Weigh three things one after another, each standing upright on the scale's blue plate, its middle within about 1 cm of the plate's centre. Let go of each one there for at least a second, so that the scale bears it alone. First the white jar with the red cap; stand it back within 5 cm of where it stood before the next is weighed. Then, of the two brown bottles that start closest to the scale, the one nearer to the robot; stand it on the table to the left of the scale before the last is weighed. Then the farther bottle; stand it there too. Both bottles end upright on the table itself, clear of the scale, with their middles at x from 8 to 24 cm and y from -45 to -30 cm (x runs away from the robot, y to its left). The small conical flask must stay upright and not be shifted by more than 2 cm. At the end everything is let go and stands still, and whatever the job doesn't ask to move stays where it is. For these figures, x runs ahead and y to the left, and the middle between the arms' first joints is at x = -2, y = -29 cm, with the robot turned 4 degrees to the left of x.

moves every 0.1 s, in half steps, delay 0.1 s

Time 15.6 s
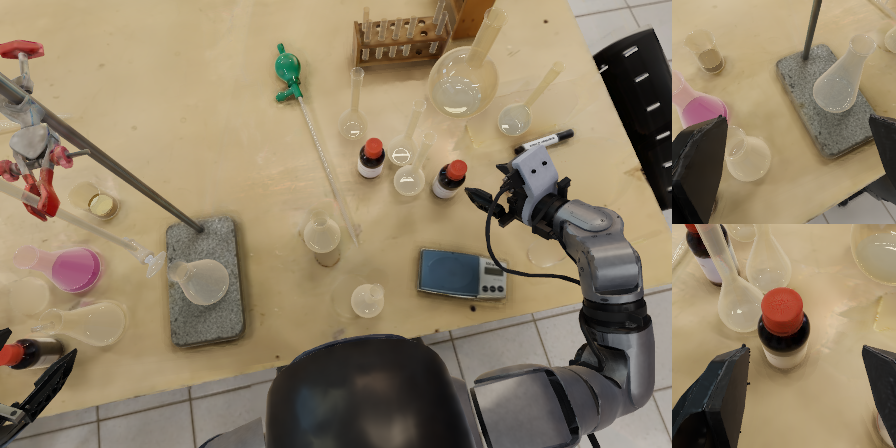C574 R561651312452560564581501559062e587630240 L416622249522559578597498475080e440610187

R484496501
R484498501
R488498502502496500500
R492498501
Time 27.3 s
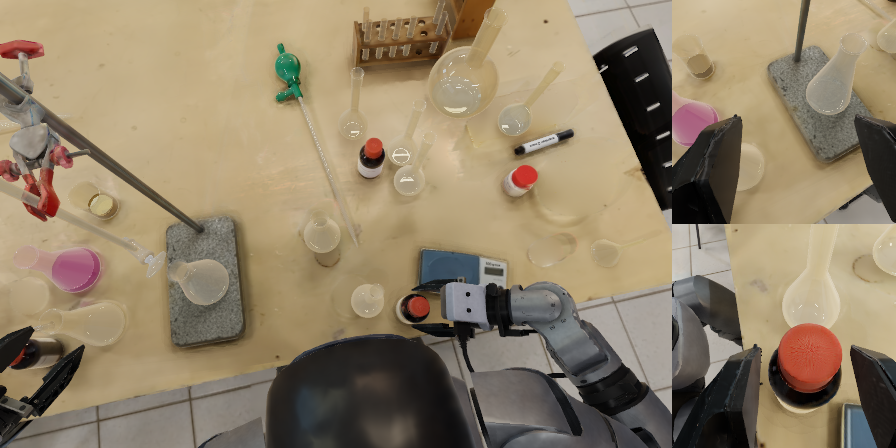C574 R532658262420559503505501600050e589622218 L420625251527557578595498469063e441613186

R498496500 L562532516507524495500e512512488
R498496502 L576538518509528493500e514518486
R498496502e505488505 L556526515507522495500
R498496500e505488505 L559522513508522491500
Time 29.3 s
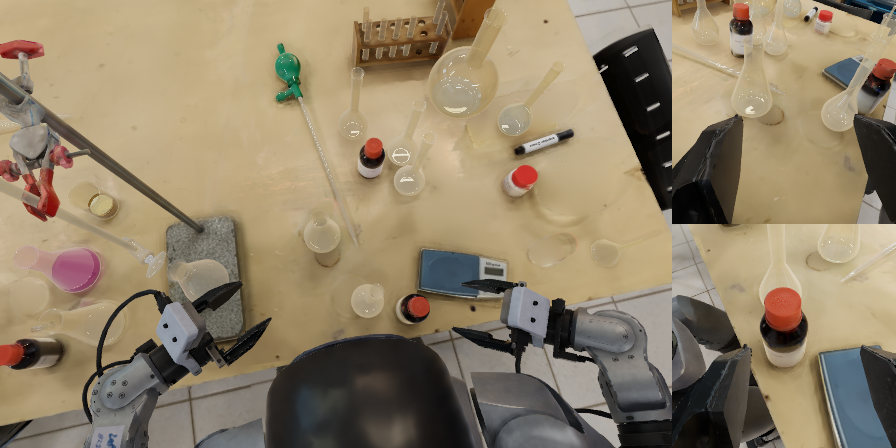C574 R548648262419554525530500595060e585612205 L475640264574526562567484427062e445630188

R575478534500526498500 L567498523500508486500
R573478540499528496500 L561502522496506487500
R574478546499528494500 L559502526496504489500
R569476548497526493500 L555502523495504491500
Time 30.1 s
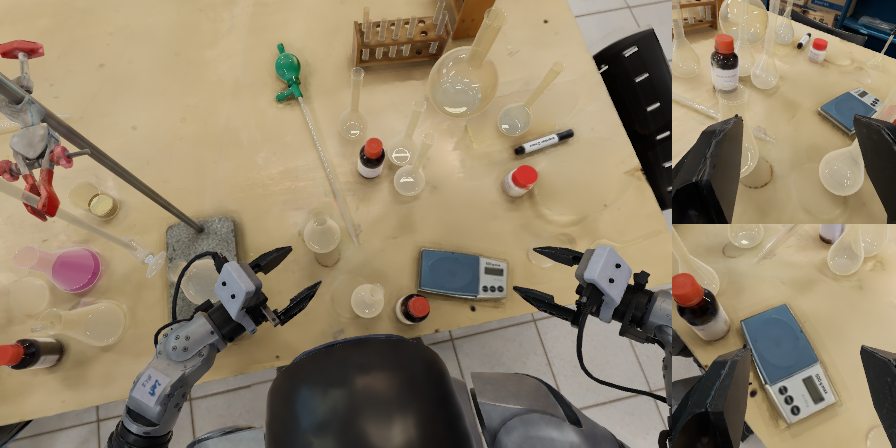C574 R570642275432558545557502582060e588608209 L492639276576518562565481426062e440637205

R564476541501526496500 L552504543494496497500
R544482527502520498500 L555502551494494501500
R526486516502510498500 L554508553493494505500
R511490508504504499500 L551512559492492509500
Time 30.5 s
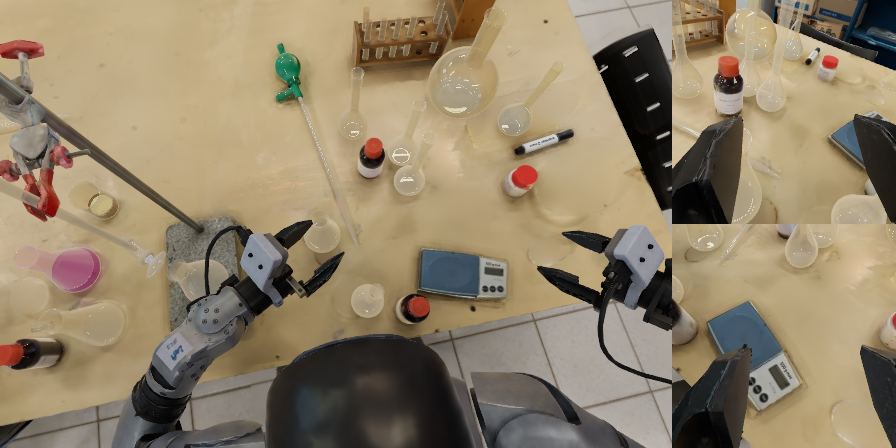C574 R578639280438559552566502575060e589607212 L499637286573516566568481430062e441642219

R509492506 L547516562492492513500
R507492505 L534518542492494511500
R509492506 L530522543491494517500
R507494505 L532520554493490521500
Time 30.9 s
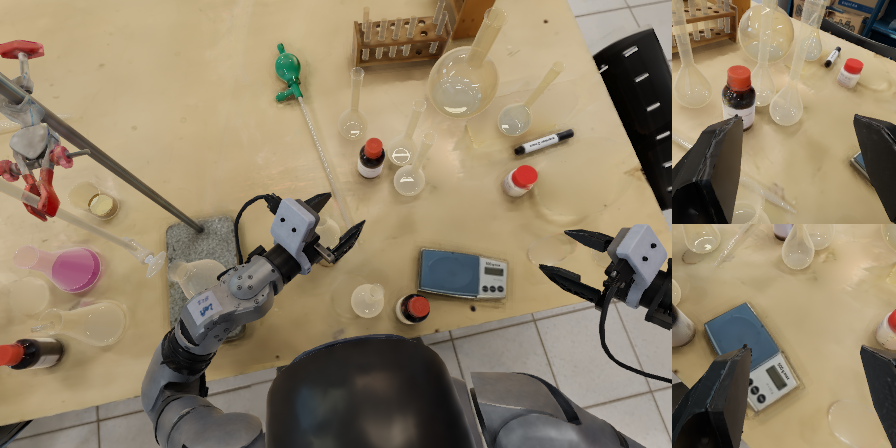C574 R579639281439559553567501574060e589607213 L505639297568523570574482435062e447644235

R504496503 L535516558492492523500
L529528561487488528500
L523530560485486532500
L519524544488490524500
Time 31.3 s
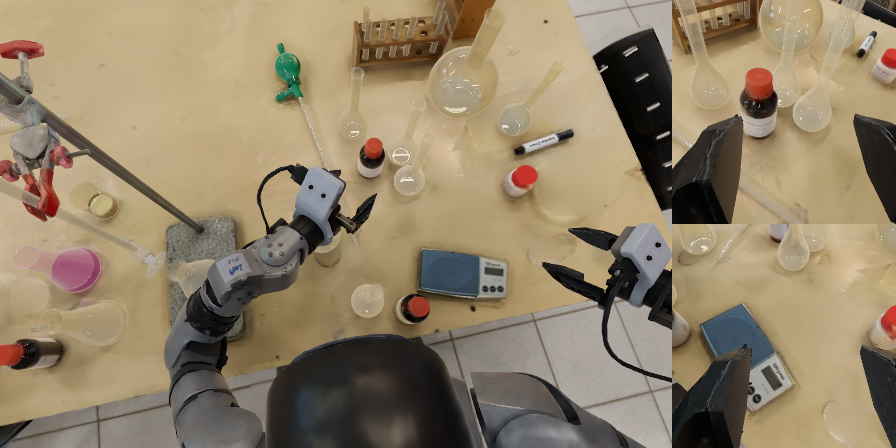C574 R580638281440558554567500574060e589607213 L510642308558536574581490442062e454642247

L512524536484488524500
L513518534484486524500
L515510531486490522500
L510512524489490517500
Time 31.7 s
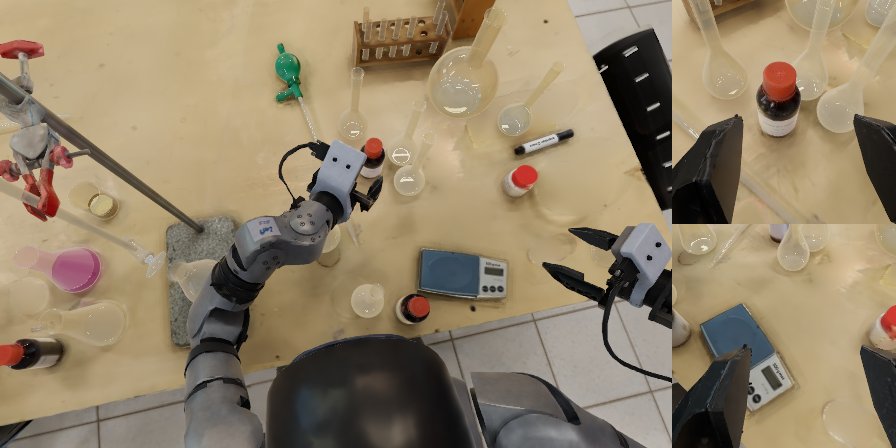C574 R580638281440558554567500574060e589607213 L511647316545551574587495450062e461638256

L511508520492492513500
L516502517494496509500
L512496514499498508500
L512494512499498506500
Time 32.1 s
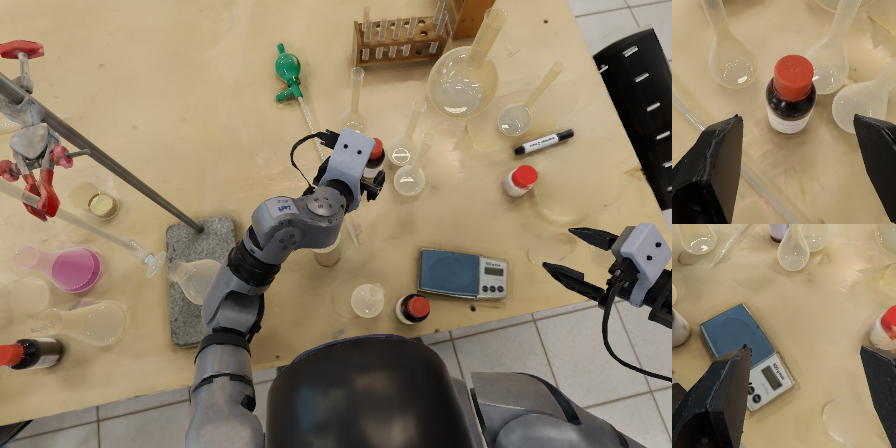C574 R580638281440558554567500574060e589607213 L511650319536559572590497457062e466636260

L515490510501500506500
L514490512501500506500
L512490512503500507500
L513488510503500507500
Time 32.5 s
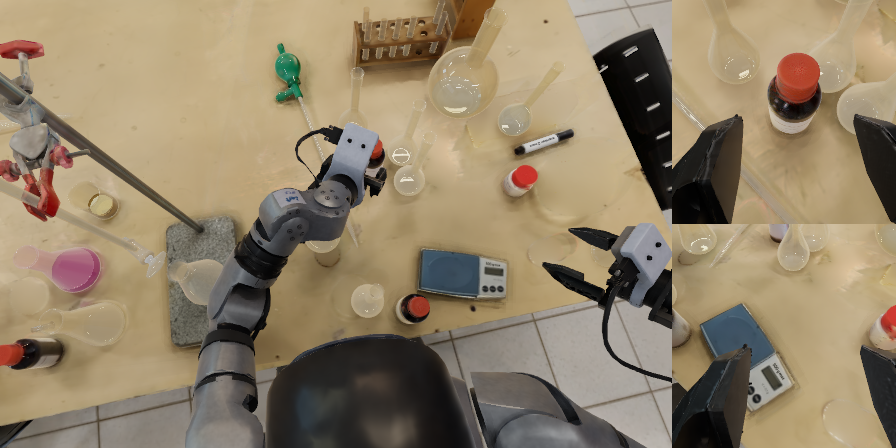C574 R580638281440558554567500574060e589607213 L512652321533563570591497459062e468634261

L513484508505500505500
L513480506506502503500
L512480504508504503500
L512478504508504501500
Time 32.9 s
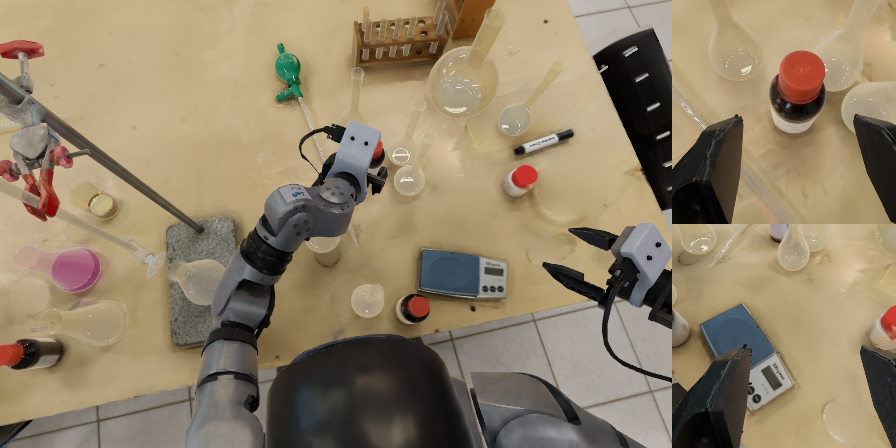C574 R580638281440558554567500574060e589607213 L512653321531565570592498461062e470634262

L512478502508504501500
L512478502508506501500
L510482502506504501500
L508490501
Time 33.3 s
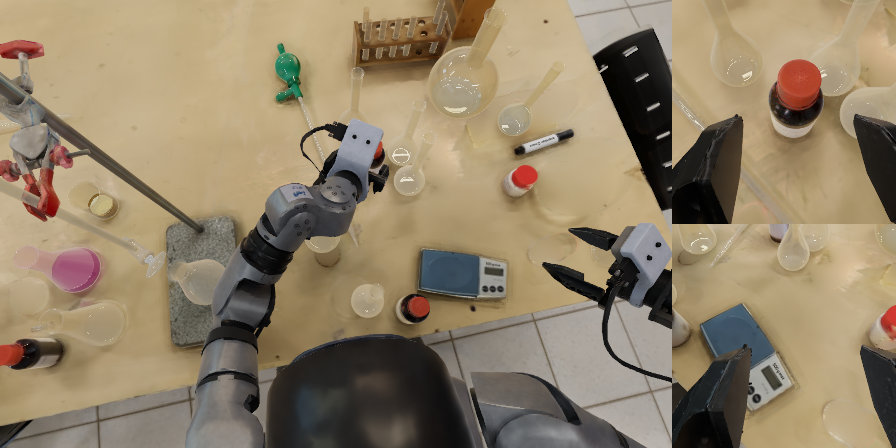C574 R580638281440558554567500574060e589607213 L513652322531563571592500460062e470633262

L502496500
L502498500
hold
L508508513
L512518528
L514528539
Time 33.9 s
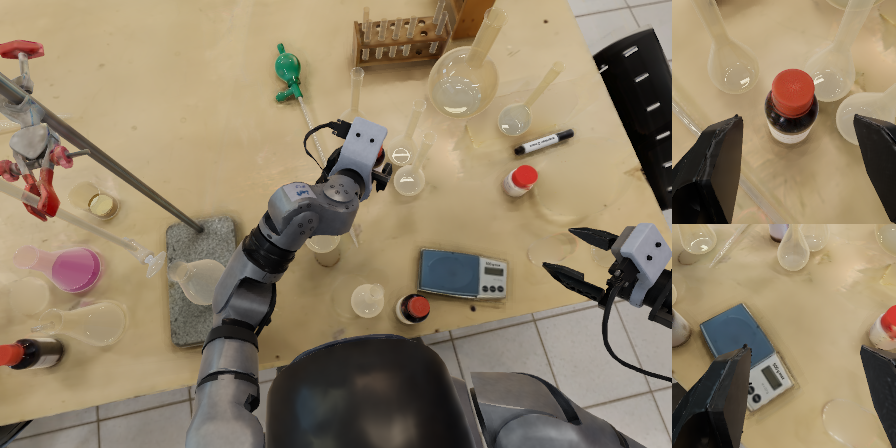C574 R580638281440558554567500574060e589607213 L514651323532562571591500459062e471632263

L509534542
L507530533
L504524527
L501512516502500502460
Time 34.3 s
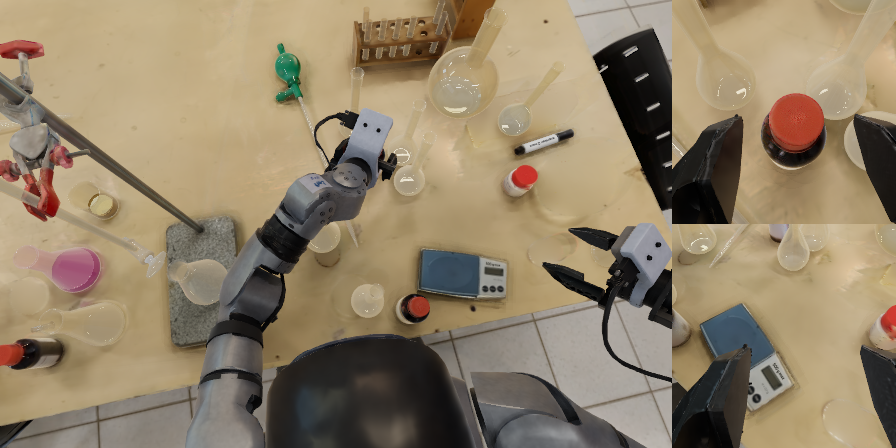C574 R580638281440558554567500574060e589607213 L517656329532563571591500459062e474630264

L498506510502500502460
L495502503500500500460
L496502501500498500470
L496502501500498500470
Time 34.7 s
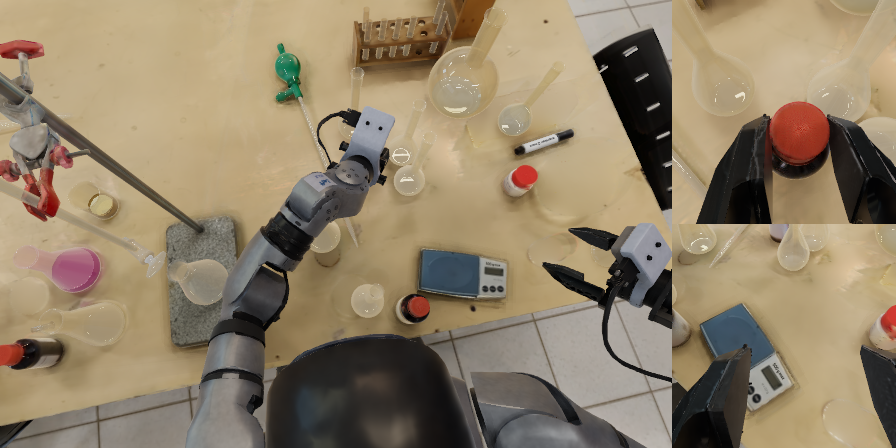C574 R580638281440558554567500574060e589607213 L518657330532562571591500459031e475629265

L496500501500498500470
L493480493500510500490
L490458484500520500490
L491442466500526500490
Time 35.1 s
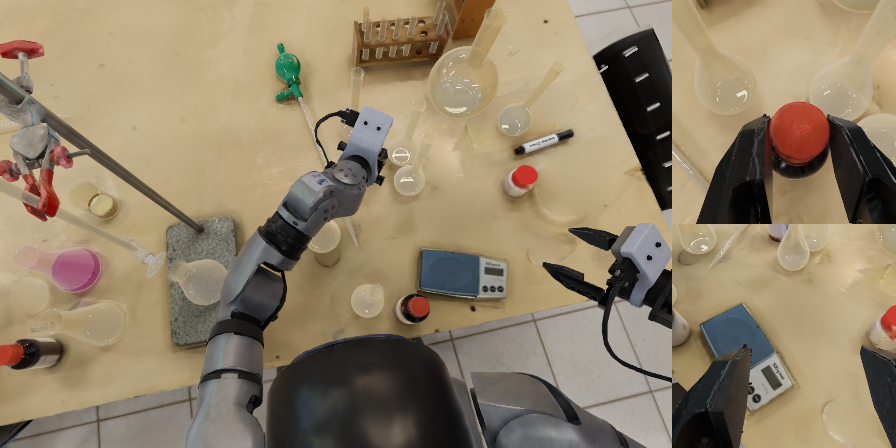C574 R580638281440558554567500574060e589607213 L516656330533563570590501457031e473629265

L498434451501528496490
L510442435501530496490
L520448428501532496490
L522462441501524496490
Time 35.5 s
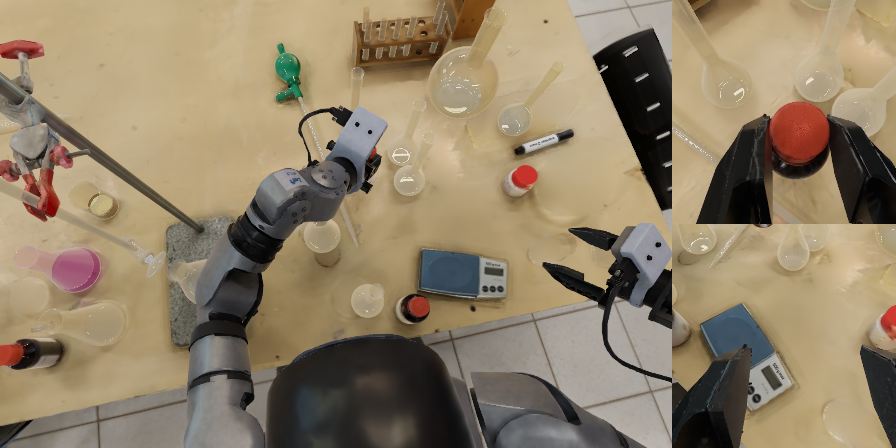C574 R580638281440558554567500574060e589607213 L515647322544563564582501443031e466626265

L531470446500526498490
L543474446500530498490
L542478454500528498490
L552480454501532496490
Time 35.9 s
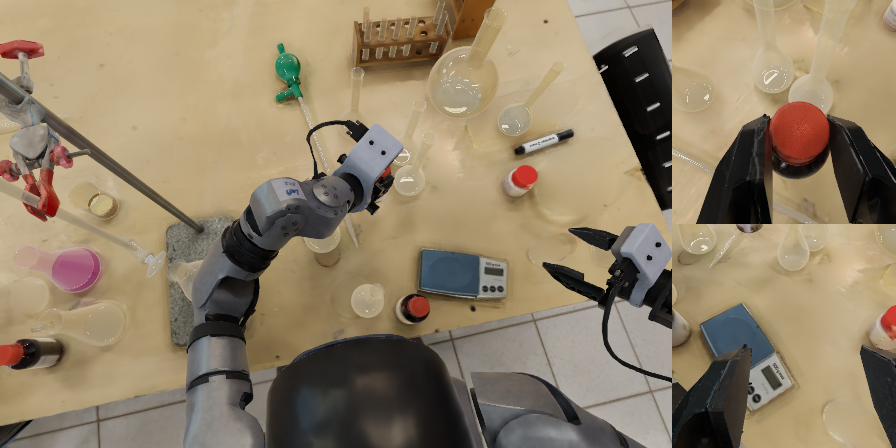C574 R580638281440558554567500574060e589607213 L520643312553563556571502430031e466626265

L559484451498536498490e503474509
L549490461500530498490e499474508
L553492460498530498490
L558496455499534496490
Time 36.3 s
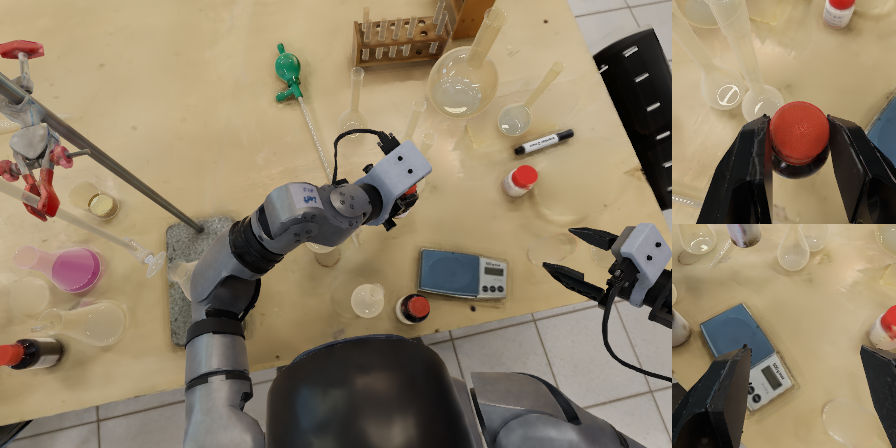C574 R580638281440558554567500574060e589607213 L529641305563563544556501417031e467622266

L544492469499526496490
L541496472501528496490
L548496467500532498490
L555498460500540498490
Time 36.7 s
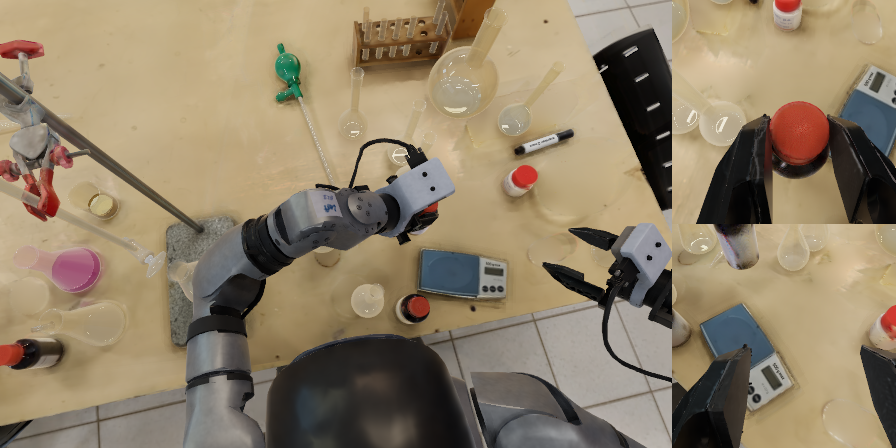C574 R580638281440558554567500574060e589607213 L538641297571564530539500408031e469620267

L553502458501542496490
L545508463501542496490
L541510462501542496490
L536512463501542496490
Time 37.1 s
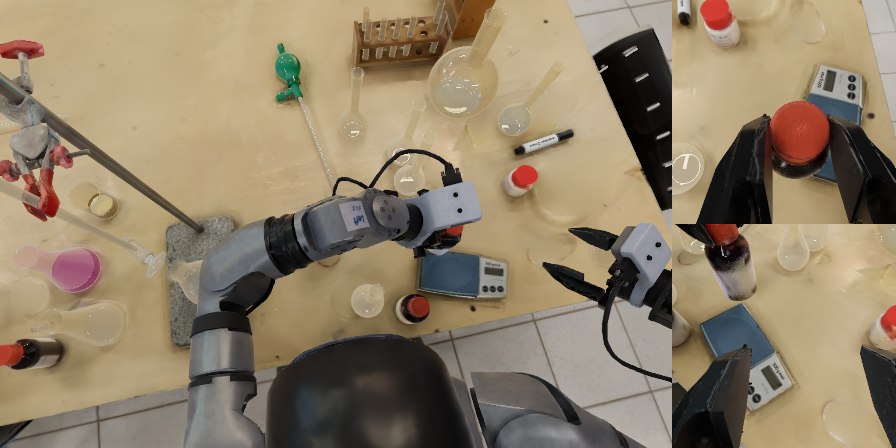C574 R580638281440558554567500574060e589607213 L547643289577564509513499401031e472617268

L530514464501542496490
L523520469501542496490
L519520473503540496490
L512514486503528496490
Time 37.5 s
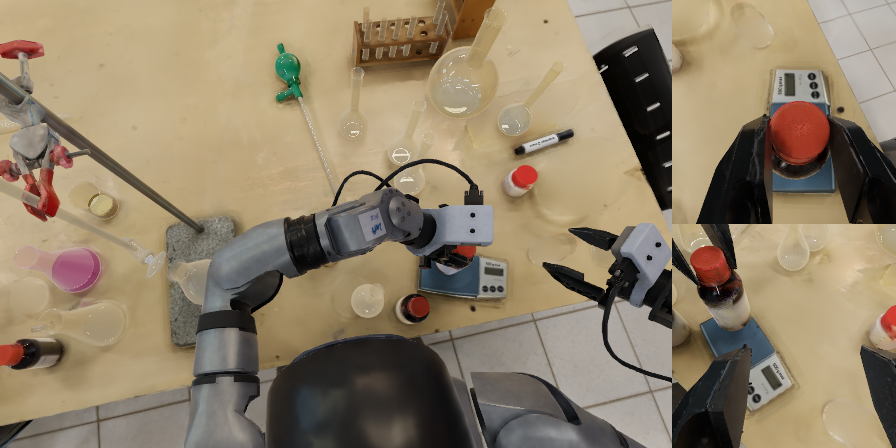C574 R580638281440558554567500574060e589607213 L552647281577563488486498401031e475617269

L507512493503522496490
L505512497501518496490
L505514497501518496490
L505512497499516496490
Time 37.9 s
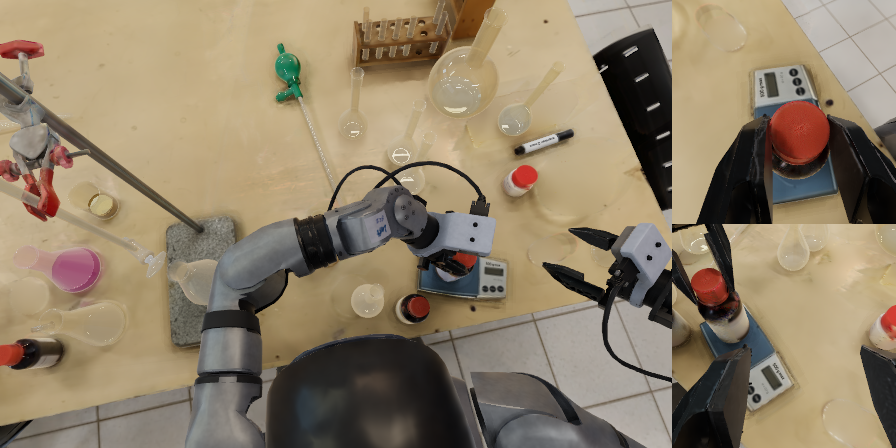C574 R580638281440558554567500574060e589607213 L553651279574563477471499404031e477618268

L504508501499510496490
L504504503
L503504505
L504506503
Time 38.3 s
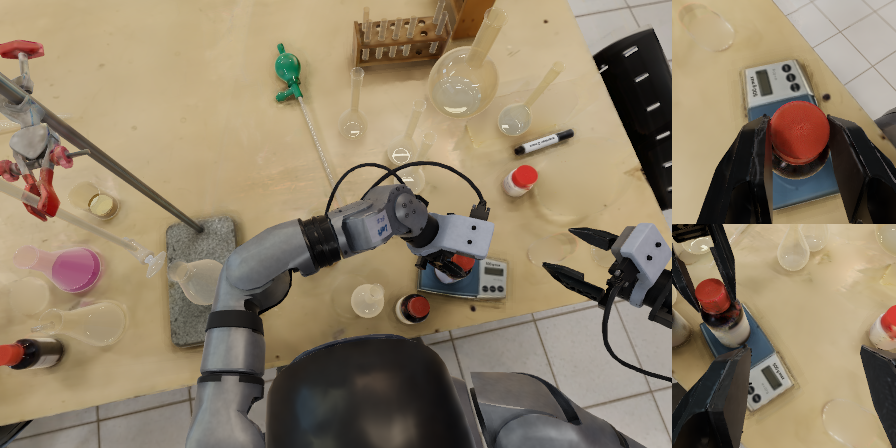C574 R580638281440558554567500574060e589607213 L553653278573563472465499406031e478619268

L503508505
L504510503
L502508502
L500508502
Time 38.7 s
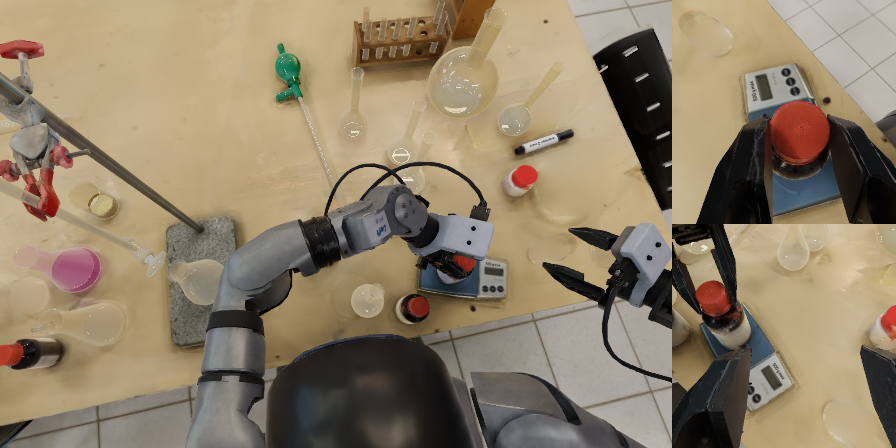C574 R580638281440558554567500574060e589607213 L553653278574561471463500407031e478619268

L500508502
L500508502
L500508502
L500508502
L500508502
L499508504
L500506502498498502523
L500504502498496502522
L500502502496496501518
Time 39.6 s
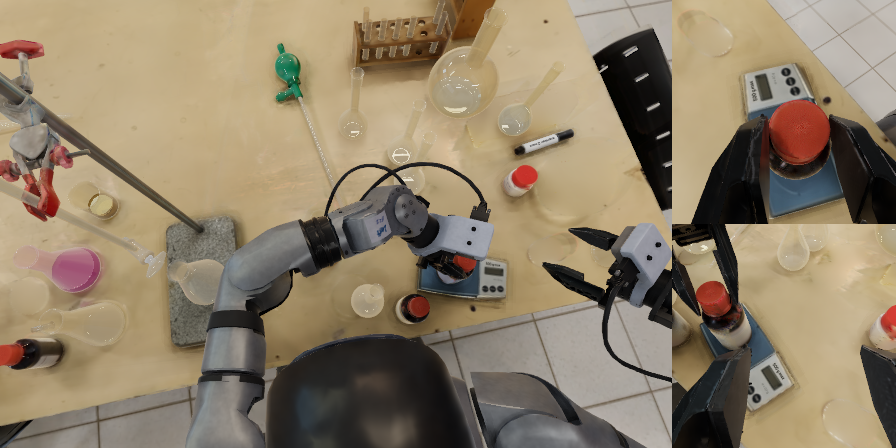C574 R580638281440558554567500574060e589607213 L553654278573562471463500407041e478619268

L501494504
L501494504
L501494504
L503492505
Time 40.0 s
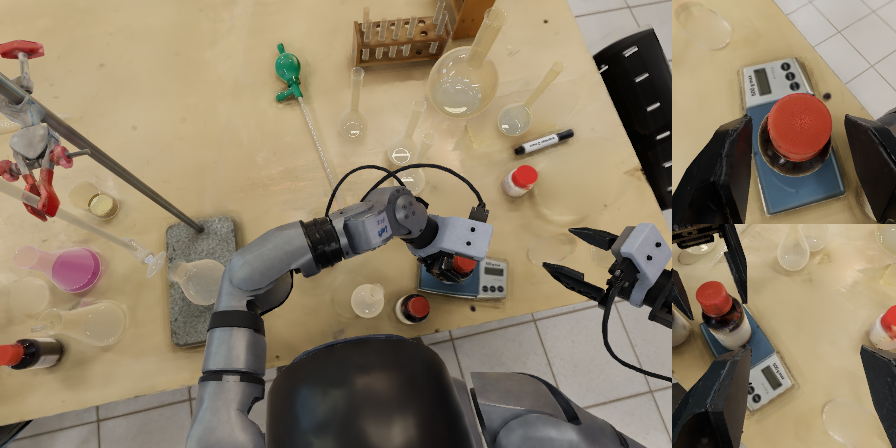C574 R580638281440558554567500574060e589607213 L553655278573563472464499407052e479620268

L504492503
L501494504
L502496500
hold
hold
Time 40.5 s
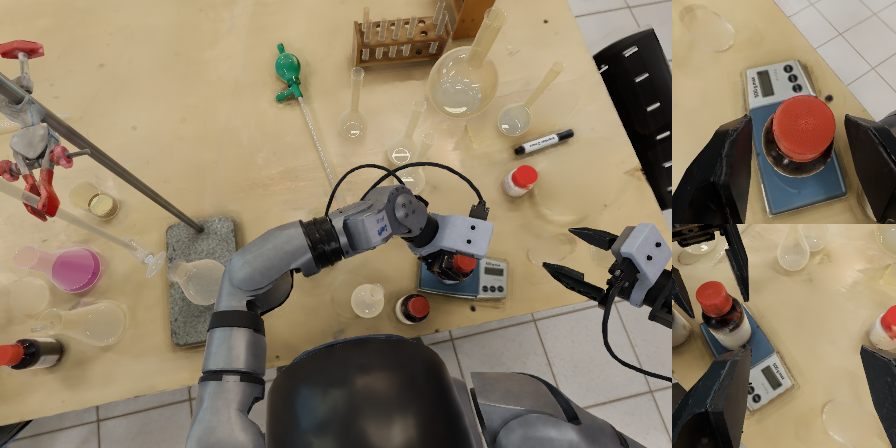C574 R580638281440558554567500574060e589607213 L553654278573562472465499406052e479620268

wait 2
L500500500500500500460
L500500500500500500460
L500500500500500500463
L500500500502500500470
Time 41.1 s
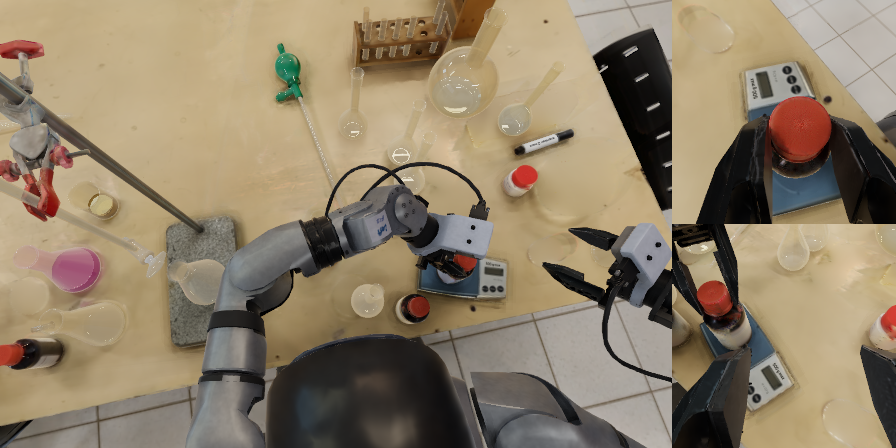C574 R580638281440558554567500574060e589607213 L553654278573562472465499406031e479620268

L500500500500500500470
L500500500500500500470
L491478503500508500490
L483456505500514500490
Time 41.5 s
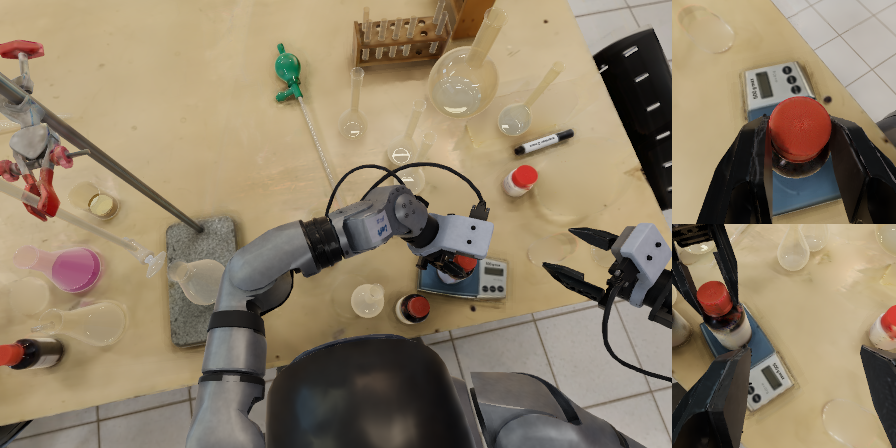C574 R580638281440558554567500574060e589607213 L553654278573562471465499407031e478619268

L460450512502524498490
L441456517501528496490
L436468518502526498490
L435492514502524498490
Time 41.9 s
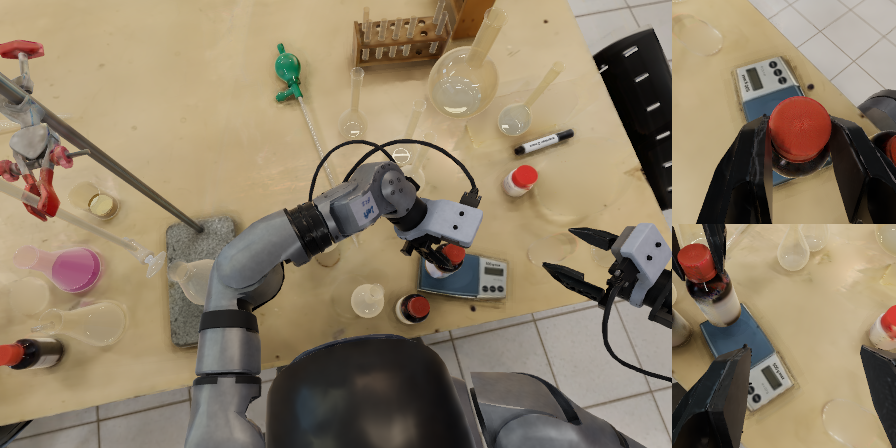C574 R580638281440558554567500574060e589607213 L546647280569561461453497412031e476616269

L434512510502520498490
L436526508502518498490
L450522506504514501490
L469524503504512501490
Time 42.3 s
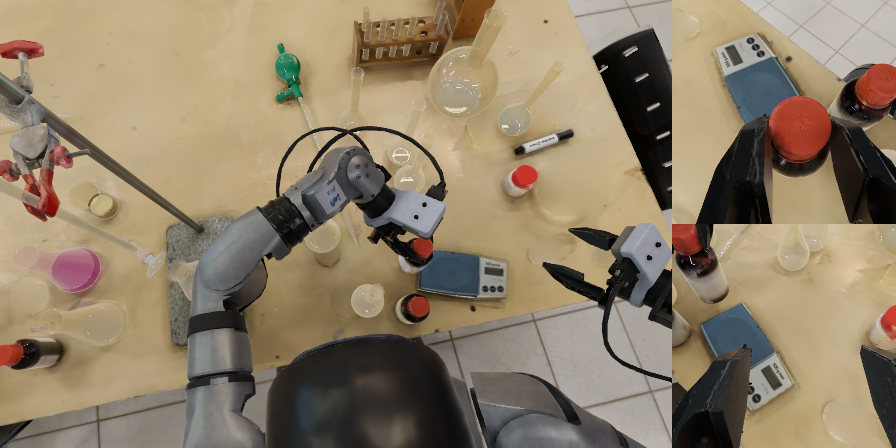C574 R580638281440558554567500574060e589607213 L535649281565560454443498418031e471617268

L477528502504508501490
L484530501502506500490
L486524500502506500490
L488520502502506500490
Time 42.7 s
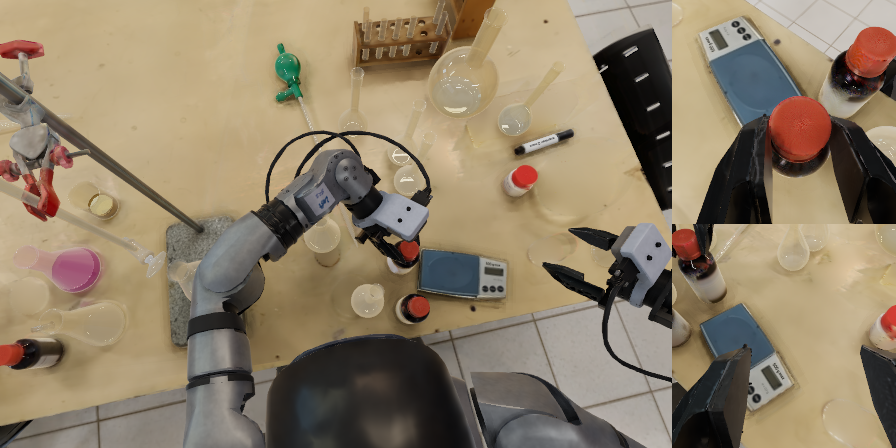C574 R580638281440558554567500574060e589607213 L531654281563560451440499420031e470620268

L490516500502506502490
L494514501
L496514501
L498514502
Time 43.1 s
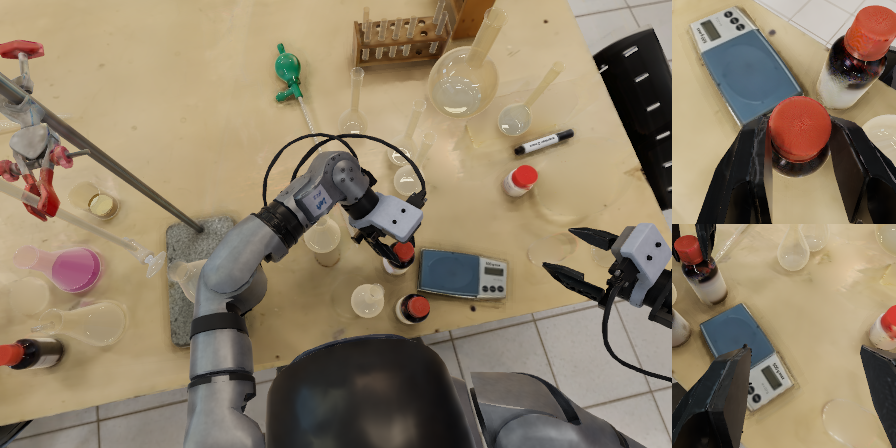C574 R580638281440558554567500574060e589607213 L530656281562560450438499421031e471621267

L498514500
L498512500
L498508500e500490502
L496506499e498490502
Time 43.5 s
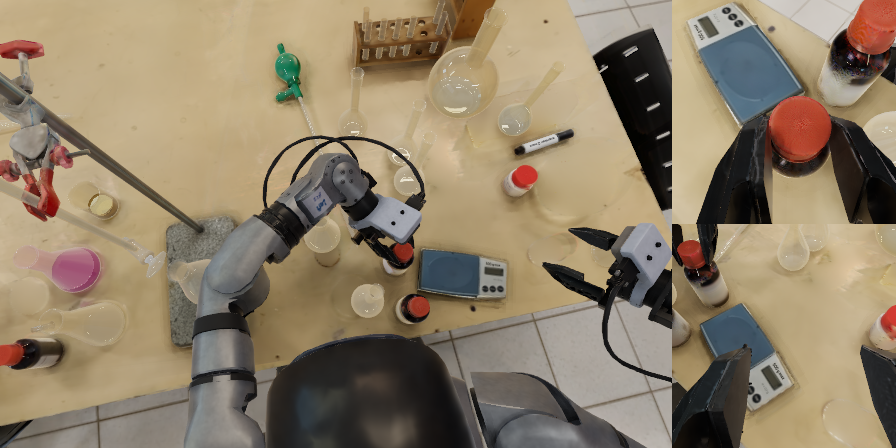C574 R580638281440558554567500574060e589607213 L530658281562560450437499422031e472622267

L496506499
L496506501
L496506501
L496506501
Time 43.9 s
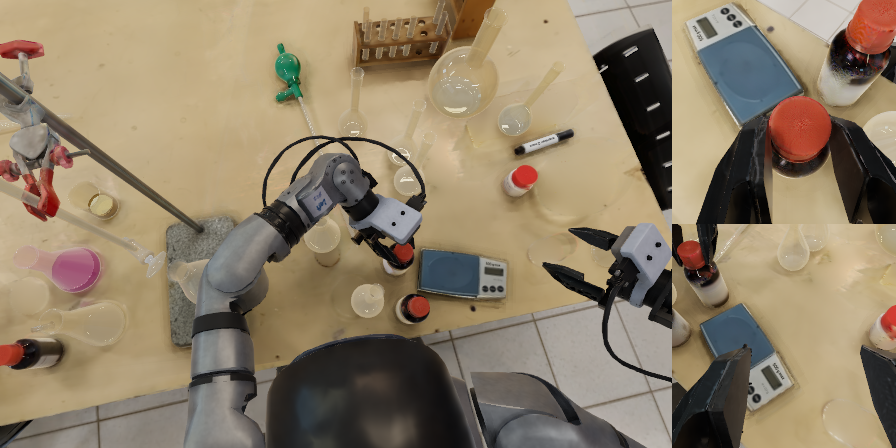C574 R580638281440558554567500574060e589607213 L530658281562560449437500422031e472621267

L496506499
L496506499
L498502500500498502522
L496500501500498502522
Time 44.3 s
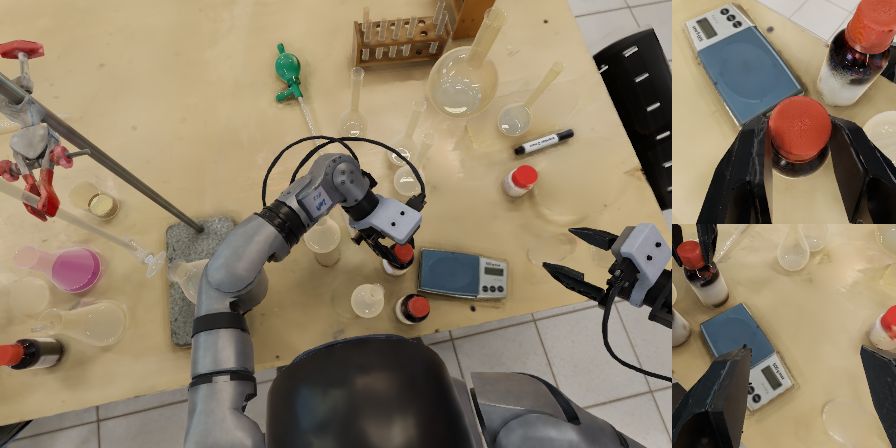C574 R580638281440558554567500574060e589607213 L530658281562560450437500422032e472621267

L507478497500498502532
L519454493500500498517
L545436499501498496508
L562432508499494496500
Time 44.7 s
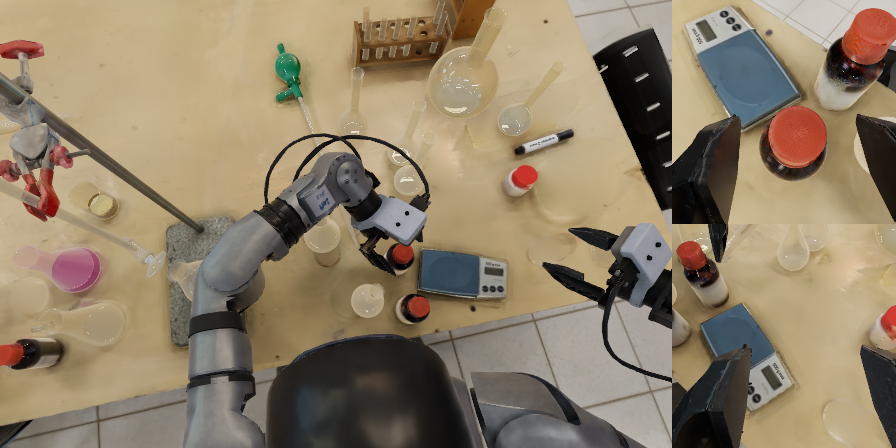C574 R580638281440558554567500574060e589607213 L532655280561562450437498422065e472619268

L552448516500496498500
L533466520500500498500
L514482516
L504488511
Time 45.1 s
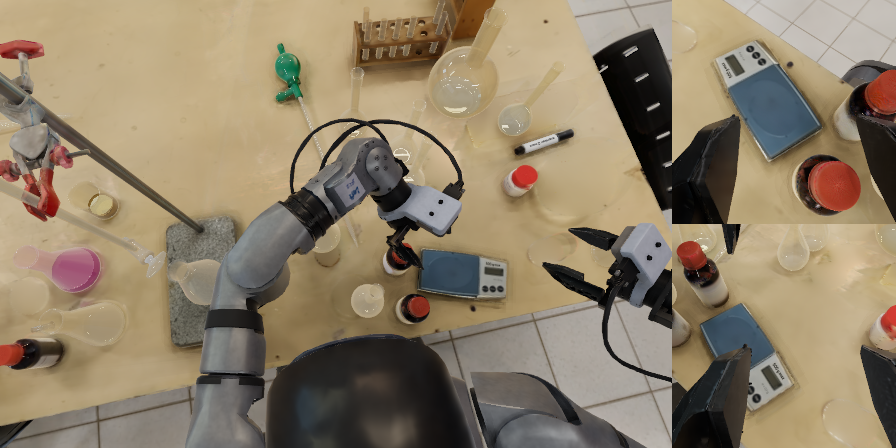C574 R580638281440558554567500574060e589607213 L540648282561561450438498422066e479614269

L499490506
L500492502
L500492502
L502492502
L500494502
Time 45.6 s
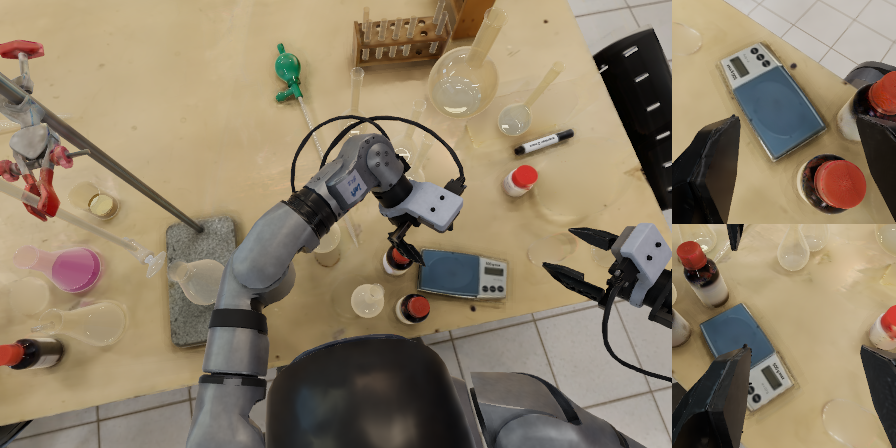C574 R580638281440558554567500574060e589607213 L540647283562561450438499422066e481614269

L500496502
hold
hold
hold
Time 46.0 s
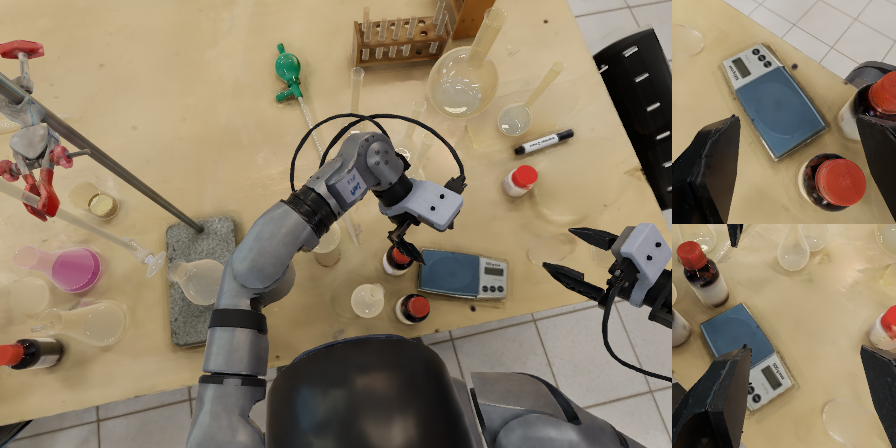C574 R580638281440558554567500574060e589607213 L540646283562561450438500422066e481614269

hold
hold
hold
hold
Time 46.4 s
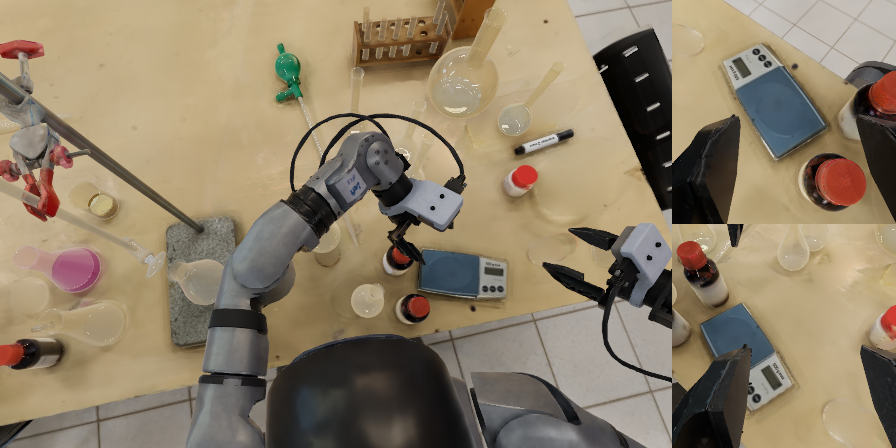C574 R580638281440558554567500574060e589607213 L540646283562561451438500422066e481614269

hold
hold
hold
hold
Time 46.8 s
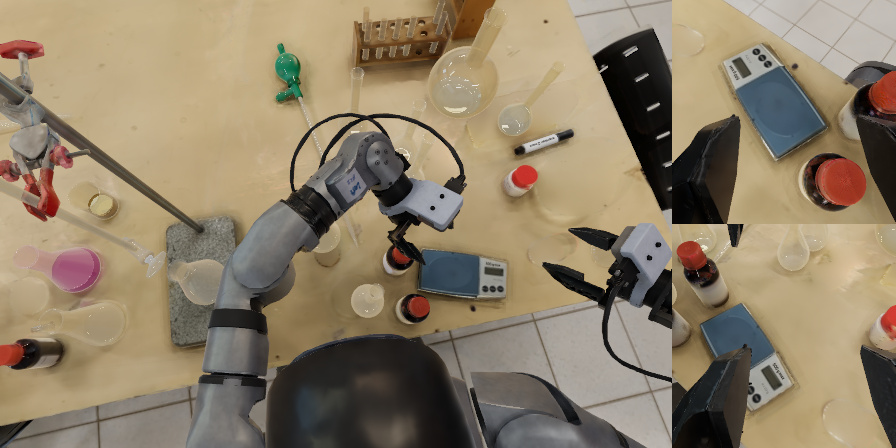C574 R580638281440558554567500574060e589607213 L540646283562561451438500422066e481614269

hold
hold
hold
